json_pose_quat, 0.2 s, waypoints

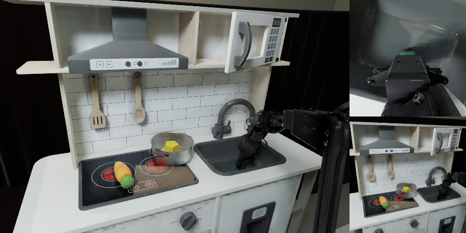R 331 -153 -30, 20 4 -98, 25 -97 1, 25. Camera -104 287 356, 84 -39 -37, -41 -91 3
{"arm": {"position": [0.331, -0.153, -0.030], "rotation": [0.008, -0.987, -0.125, -0.104], "gripper": 0.025}}

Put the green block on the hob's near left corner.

{"arm": {"position": [0.331, -0.154, -0.019], "rotation": [0.008, -0.987, -0.124, -0.103], "gripper": 0.000}}
